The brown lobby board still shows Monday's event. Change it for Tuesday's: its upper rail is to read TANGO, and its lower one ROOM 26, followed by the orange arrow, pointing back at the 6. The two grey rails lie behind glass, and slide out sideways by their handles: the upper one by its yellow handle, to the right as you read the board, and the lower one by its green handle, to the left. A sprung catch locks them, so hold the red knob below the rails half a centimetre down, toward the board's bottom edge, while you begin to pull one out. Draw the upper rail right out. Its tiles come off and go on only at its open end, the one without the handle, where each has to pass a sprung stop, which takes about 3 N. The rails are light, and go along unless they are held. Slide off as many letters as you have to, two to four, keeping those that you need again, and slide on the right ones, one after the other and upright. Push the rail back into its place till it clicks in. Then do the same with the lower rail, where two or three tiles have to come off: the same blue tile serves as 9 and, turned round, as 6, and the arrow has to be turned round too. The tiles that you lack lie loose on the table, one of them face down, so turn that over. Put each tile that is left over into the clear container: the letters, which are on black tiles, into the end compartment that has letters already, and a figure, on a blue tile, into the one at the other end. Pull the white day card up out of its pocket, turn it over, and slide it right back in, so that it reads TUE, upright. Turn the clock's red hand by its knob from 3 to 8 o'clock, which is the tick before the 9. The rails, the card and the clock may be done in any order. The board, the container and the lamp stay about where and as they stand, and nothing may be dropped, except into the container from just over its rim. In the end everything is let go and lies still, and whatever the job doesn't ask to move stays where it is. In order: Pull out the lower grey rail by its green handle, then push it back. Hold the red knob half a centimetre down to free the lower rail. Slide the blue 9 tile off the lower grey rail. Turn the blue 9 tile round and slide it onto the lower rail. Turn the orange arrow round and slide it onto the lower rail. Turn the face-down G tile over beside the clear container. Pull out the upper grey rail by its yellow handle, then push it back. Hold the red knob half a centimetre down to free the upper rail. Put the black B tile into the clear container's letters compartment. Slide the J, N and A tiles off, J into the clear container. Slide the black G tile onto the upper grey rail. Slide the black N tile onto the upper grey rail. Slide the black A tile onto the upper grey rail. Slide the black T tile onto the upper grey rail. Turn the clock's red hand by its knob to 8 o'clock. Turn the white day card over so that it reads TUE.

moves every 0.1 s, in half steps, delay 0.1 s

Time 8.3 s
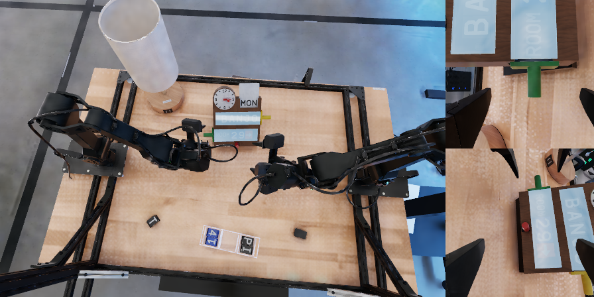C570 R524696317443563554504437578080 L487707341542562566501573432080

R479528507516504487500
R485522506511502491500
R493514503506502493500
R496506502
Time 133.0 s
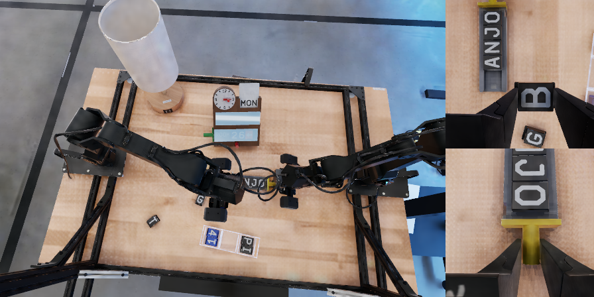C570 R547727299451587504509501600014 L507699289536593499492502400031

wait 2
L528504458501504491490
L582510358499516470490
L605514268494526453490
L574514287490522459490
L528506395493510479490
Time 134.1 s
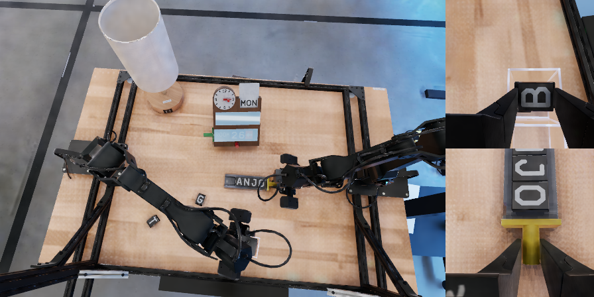C570 R547727299451587504509501600014 L524703252558581490479502402031

hold
L500498500500500500515
L500498500500500500515
L500500500500500500513
hold
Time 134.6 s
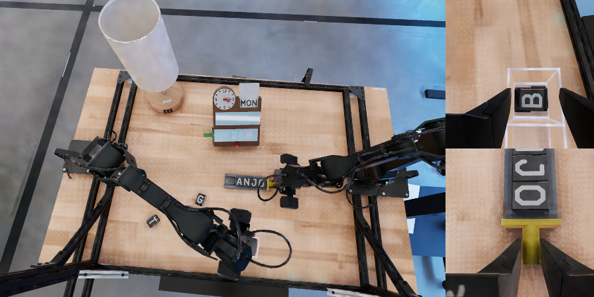C570 R547727299451587504509501600014 L523703252558581490479502402044

hold
hold
hold
L500490506
L502482514
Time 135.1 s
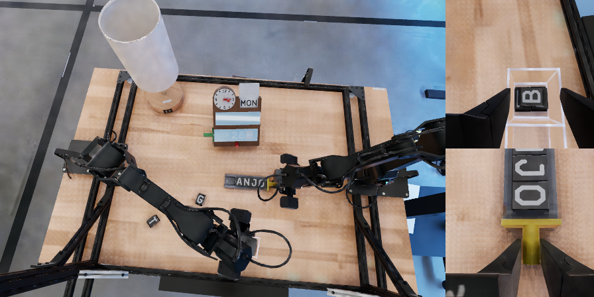C570 R547727299451587504509501600014 L523703252558581490479502402045

L502478521
L503476523
L501488513
L499496503
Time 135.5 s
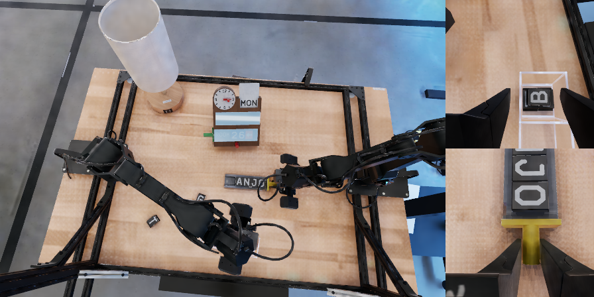C570 R547727299451587504509501600014 L524699255558581490480502402045

hold
hold
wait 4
L509510522500498500500
L528532573500494500500
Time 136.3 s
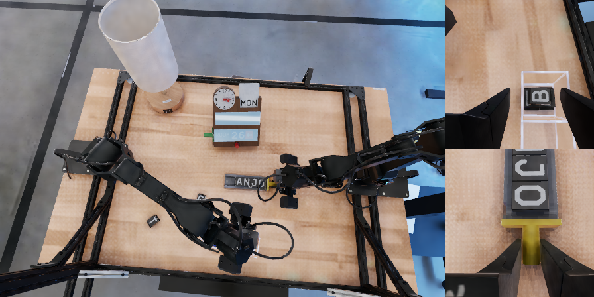C570 R547727299451587504509501600014 L524699256558581490479502402045

L543562640501488502500
L541580689501484502500
L523580696500484500500
L504568672502486499500
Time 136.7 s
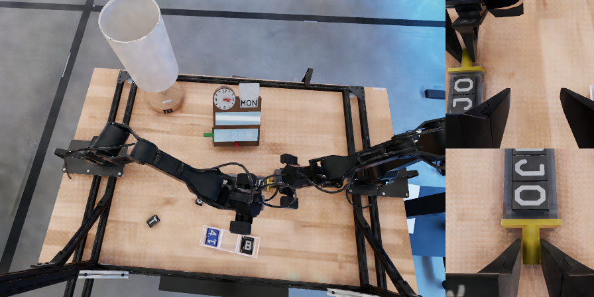C570 R547727299451587504509501600014 L531711285558582495488502401045

L494544611502492499500
L496516543
L500502506
hold
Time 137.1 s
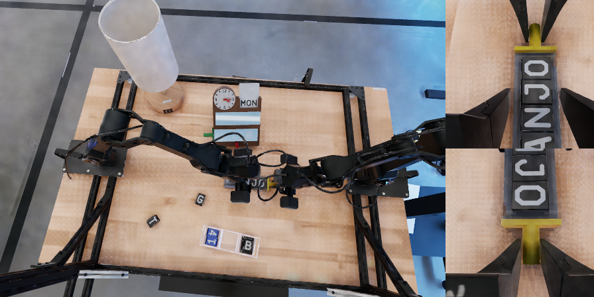C570 R547727299451587504509501600014 L530718304558581498493503400045

hold
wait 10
L504510498
L509528496
L512534497
